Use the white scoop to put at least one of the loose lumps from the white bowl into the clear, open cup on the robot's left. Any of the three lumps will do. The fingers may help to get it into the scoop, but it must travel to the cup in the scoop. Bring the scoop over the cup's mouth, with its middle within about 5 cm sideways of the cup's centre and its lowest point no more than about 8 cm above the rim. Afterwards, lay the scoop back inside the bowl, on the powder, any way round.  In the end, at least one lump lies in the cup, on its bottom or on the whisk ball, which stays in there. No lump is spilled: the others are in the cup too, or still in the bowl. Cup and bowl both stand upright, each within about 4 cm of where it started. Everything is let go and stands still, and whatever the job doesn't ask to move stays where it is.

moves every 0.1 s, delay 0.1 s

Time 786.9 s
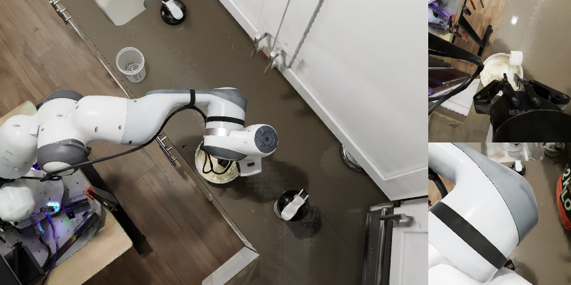C579 R512857315471595511551506586026e413766310

R499521509504501506500
R498517510503501505500
R497513508502500504500
R497512506502501504500
R497512504502501504500
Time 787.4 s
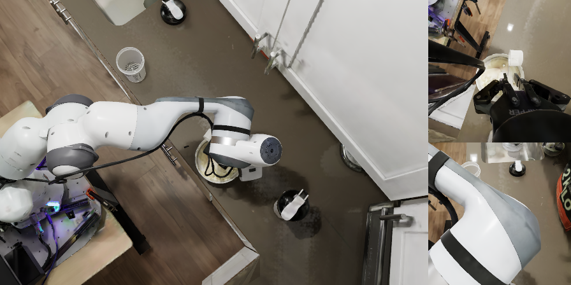C579 R511863316467593517553503585026e417770308

R496513504503501504500
R496513503502501504500
R496511502502501504500
R497509502501500503500
R497507502501500503500
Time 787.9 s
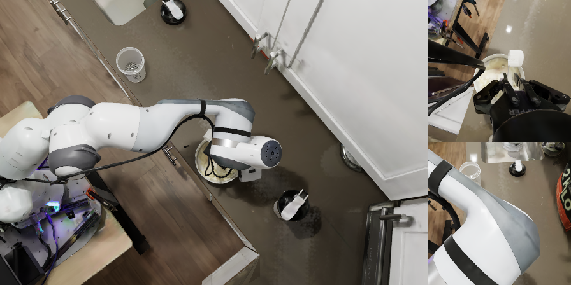C579 R511865317466592520554502584026e418771308

R497506502
R497506502
R497506502
R498505501
R500504501
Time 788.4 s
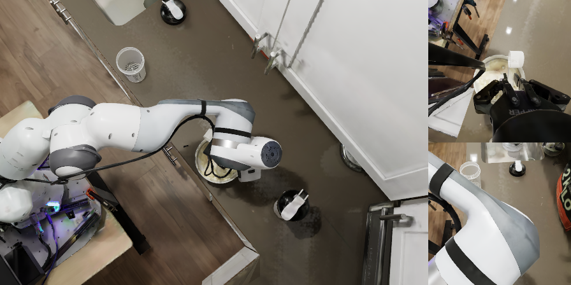C579 R510866317465591520555502584026e418772308

R502501500
R502499500
R502498500
R502499500
R501499500
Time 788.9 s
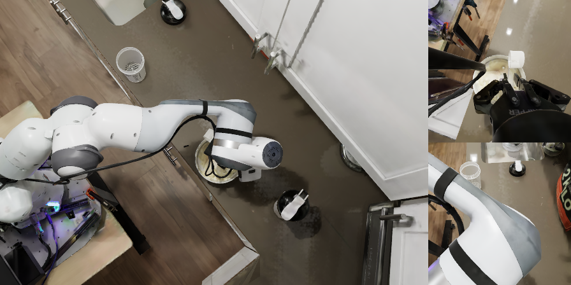C579 R510866318464591520554503584026e419773308

hold
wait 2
R497504500
R494507500
R494507500501500500500
R493509501
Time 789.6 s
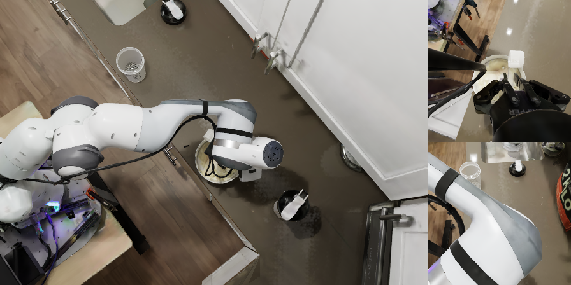C579 R510867318463591520554503584026e419773308

R493510502
R493510503
R494510503
R495510504
R496511504
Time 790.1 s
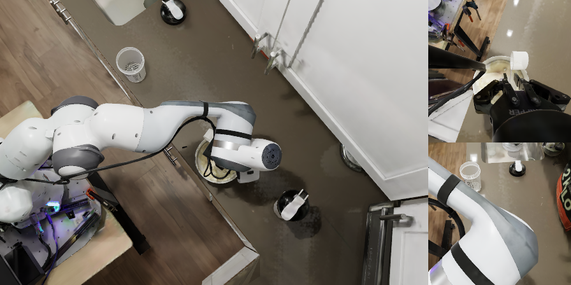C579 R508869317461590521554504584026e419773308

R497509504
R498507503
R498505503501500497500
R499504503501500497500
R498502503
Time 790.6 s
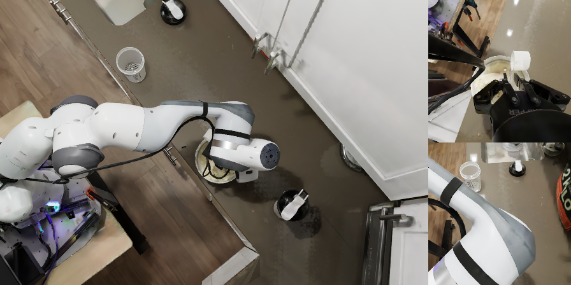C579 R508872318462590521554503584026e419773309

R497499502
R497497502500500499475
R497496501500500499475
R498497500500500500478
R499498499500500500489
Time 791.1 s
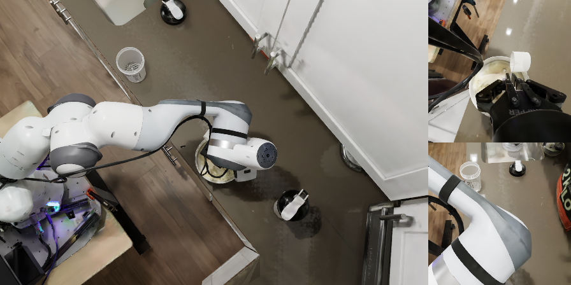C579 R507872319464591522554501584008e418772309

R500500498
R500502498
R501502498
R501501498
R501501499
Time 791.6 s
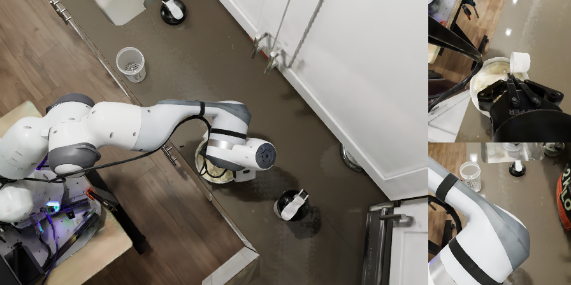C579 R507872319464591522554501584003e417771309

R502501499
R501501499
R501501498
R501501498
R501501498
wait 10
R501497500498500500497
R501494499497500500497
R500486499493500500497
R499479500489500501497
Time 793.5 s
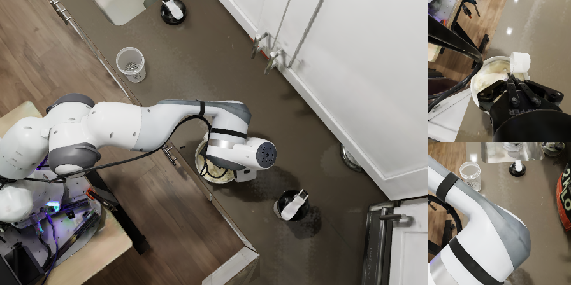C579 R507871318464591520553502585003e417771310

R492471506485498500497
R485464513482496499497
R474458524480493497497
R465455533480490496497
R459459536483489496497
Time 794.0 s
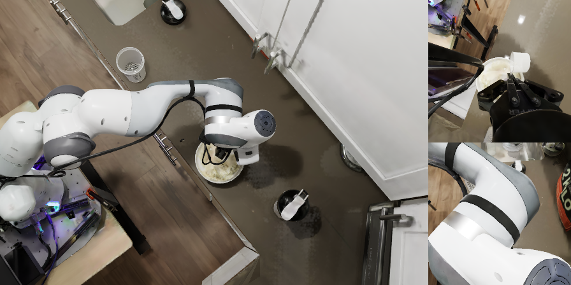C579 R507862321468595498546518587003e413768315

R456466534486489496497
R458474527490490496497
R460480525493490495497
R460484525496490494497
R459486527498489494497
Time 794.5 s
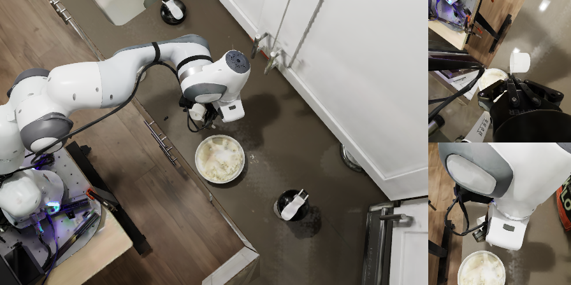C579 R497851336477594475531531590003e400760322

R465490520499492495497
R463491521500492495497
R463491523501490495497
R460491528501488495498
R463493523501491496497
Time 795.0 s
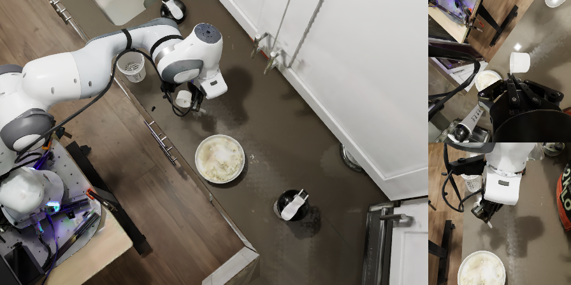C579 R489846347489595469519532593003e389752321

R462494524502491496497
R461495525502490496498
R459495528502489495497
R463496522502492496497
R462498523503492497497
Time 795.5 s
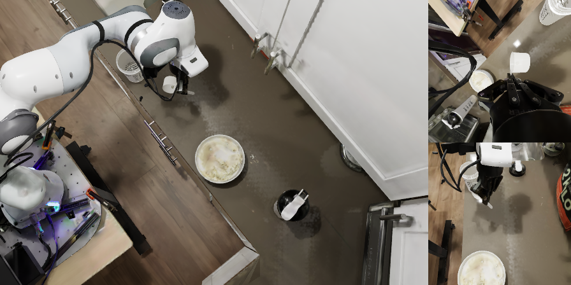C579 R480843360501595468506532595003e381747318

R462500523504491497497
R460501526505490497497
R464501519505492498498
R462502520505492498497
R462502521505492498497
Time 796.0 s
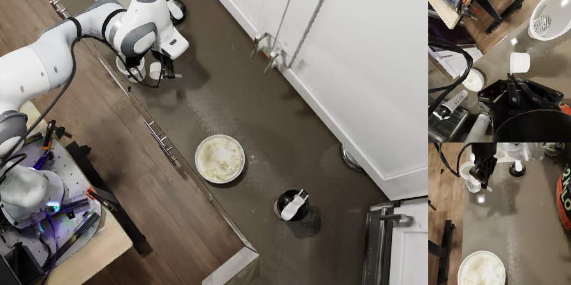C579 R470842372510596472494529596003e376744315

R459503525506491498497
R464503519505493499498
R464504520506493499498
R465505519506493499497
R464505519506493499497
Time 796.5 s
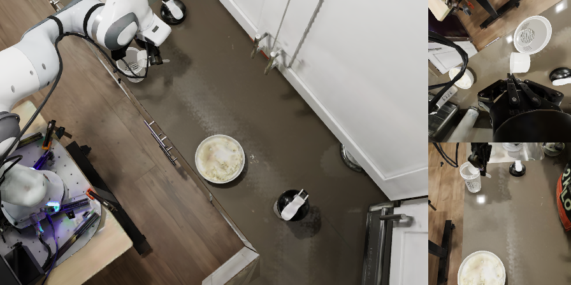C579 R460842384516596480482523596003e372742312

R469505513505495500497
R471505510505496501497
R475505507506498501498
R477506505506498501498
R478506503505499502498
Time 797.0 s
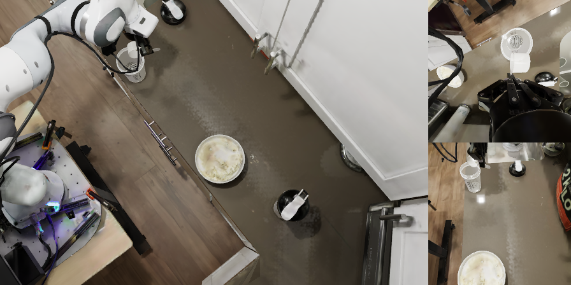C579 R453843392520597487474518595003e370741310

R478506501504499502498
R480505500504500502497
R480506500504500503497
R481506500504501503498
R480506500504501503498
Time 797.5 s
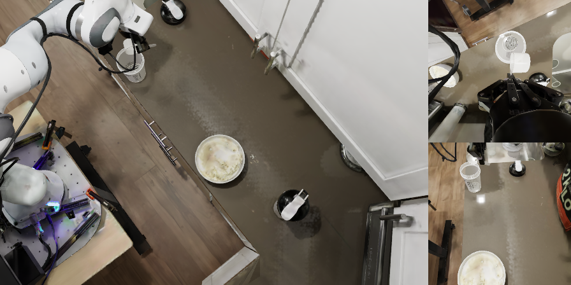C579 R450843396521597491471515595003e369741309

R481506499504501503498
R482505497503501504497
R484505495503502504498
R485504494503502504498
R486504494502502504498
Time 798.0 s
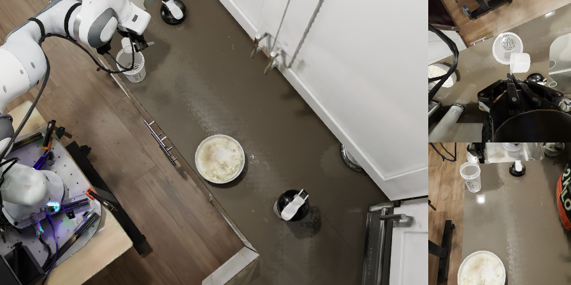C579 R449843397521597493470514594003e368740309

R486505494502502504497
R488504495502502503498
R492502496
R496501497
hold
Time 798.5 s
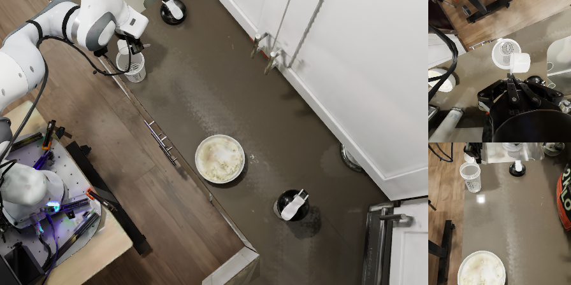C579 R445845396518598494471511595003e368740307

hold
R502500501
R502500502
R502500501
R502500501
R502500501
R502500501
R502500501
R502500501
R502500501
R502500501
R502500501
R501500501
R501501501
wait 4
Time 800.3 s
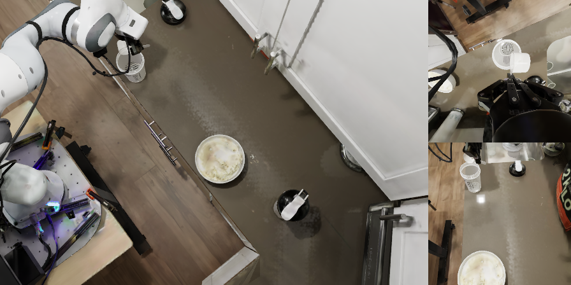C579 R445845396518598495471510595003e368740306

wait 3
R500499500502500500498
R499499500505500501498
R499499501511499501498
R497500499517499503498
R495501495521498504498
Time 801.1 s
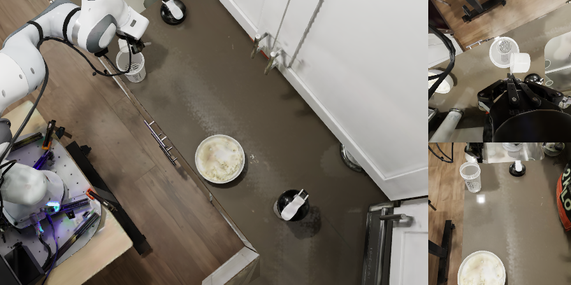C579 R446845398518598500472505596003e368740306

R494499490522498504498
R493498488522498504498
R491497488521498504498
R490498489521498504498
R491498489520498503497
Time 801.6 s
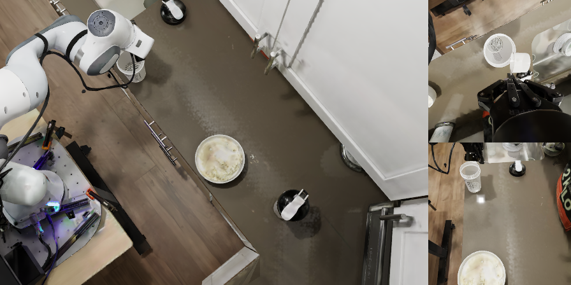C579 R447845398514596526473479594003e367738299

R491499489520498503498
R490499490520498503498
R490499491520498503498
R491499492520498502498
R492499492519499502498
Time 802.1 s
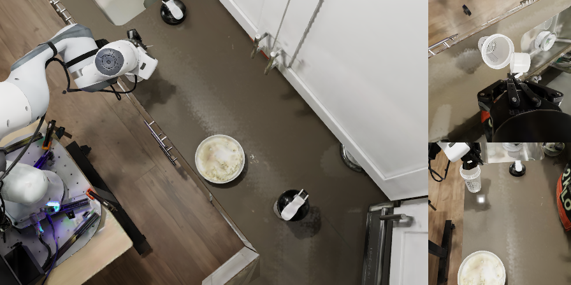C579 R447846397510587549476454586003e367737293

R492499492519499503498
R493498492519499503498
R493498492520499503498
R493498492520499503498
R491498493520498504498
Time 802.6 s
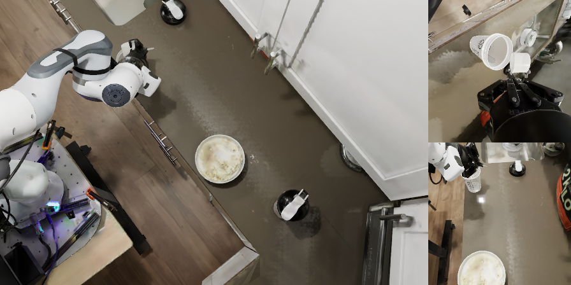C579 R448846395508573567480435573003e369738290

R491497494520497504498
R491496495520498504498
R492496496516498503497
R492497497513498502498
R491497499508498501498
